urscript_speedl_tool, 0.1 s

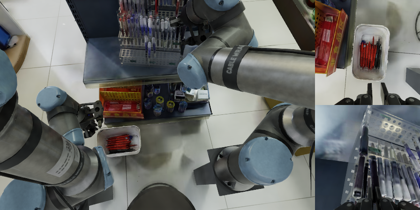R 90 488 562, -17 79 59, -96 1 -29, 8. L -276 762 242, 8 100 4, 21 2 -98, 16. Camera 1250, 0 91 42, 100 0 0

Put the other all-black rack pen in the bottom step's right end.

speedl(in_tool([-0.079, 0.002, -0.106, 0.00, 0.00, 0.00]), a=5) # right
rq_move(255) # right
speedl(in_tool([0.000, 0.000, 0.000, 0.00, 0.00, 0.00]), a=5) # left
rq_move(207) # left
